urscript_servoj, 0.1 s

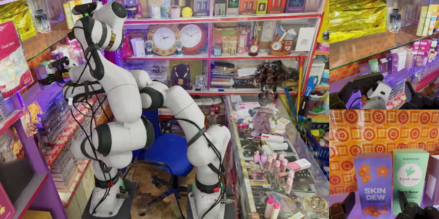R joints 57 44 22 -65 7 183 -22, 334 645 552, 24 95 -21, 97 -25 -1, 76. L joints 39 -70 -16 -125 15 116 -30, 270 367 802, 51 76 -40, 83 -56 0, 89. Camera -889 -178 1111, 85 11 -52, 10 -99 -5
servoj([0.9915, 0.7656, 0.3753, -1.1295, 0.1304, 3.1998, -0.3862]) # right
rq_move(37) # right
servoj([0.6829, -1.2146, -0.2734, -2.1898, 0.2664, 2.0192, -0.5282]) # left
rq_move(1) # left

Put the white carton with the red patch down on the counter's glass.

servoj([0.9172, 0.6708, 0.4440, -1.2874, 0.1403, 3.2548, -0.4067]) # right
rq_move(38) # right
